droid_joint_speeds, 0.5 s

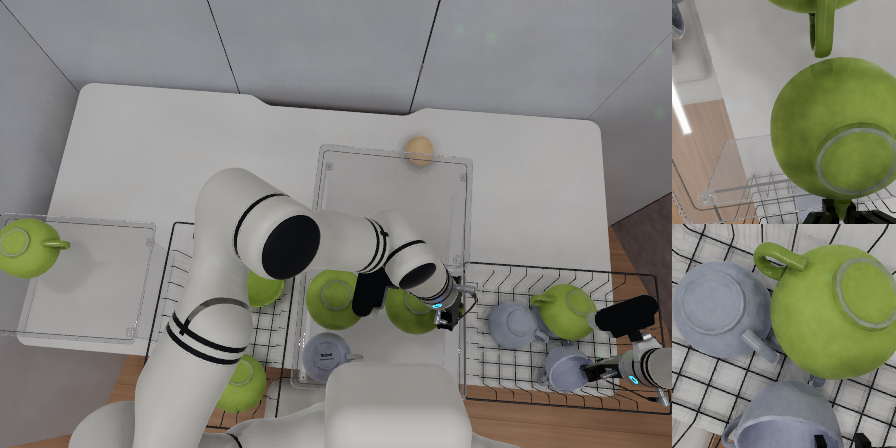R joints 31 40 5 106 -109 25 21, 165 -415 65, 2 -3 -100, 41 -91 4, 27. L joints -122 -92 9 -82 25 -20 -139, 232 -136 169, -6 -41 -91, 99 -14 0, 11. Camera 104 59 1032, 29 3 -96, 9 -100 0

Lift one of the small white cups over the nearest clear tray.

[-0.02, 0.07, 0.00, -0.07, -0.05, -0.01, 0.02, 1.00, 0.01, -0.02, 0.01, 0.01, 0.00, 0.01, 0.01, 1.00]
